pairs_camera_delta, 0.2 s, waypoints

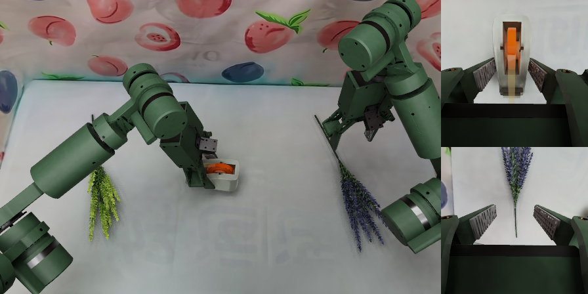R 277 -14 908, 6 51 86, -97 24 -8, 70. L -22 55 952, 29 46 84, -11 89 -45, 57. Camera 921, 0 -46 -89

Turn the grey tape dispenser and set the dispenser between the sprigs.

R: position x=+0 y=+0 z=+0 rotation rx=+0.1 ry=+0.0 rz=+0.0 grip=+2 | L: position x=-1 y=+7 z=-4 rotation rx=+0.0 ry=+2.6 rz=+5.2 grip=-41
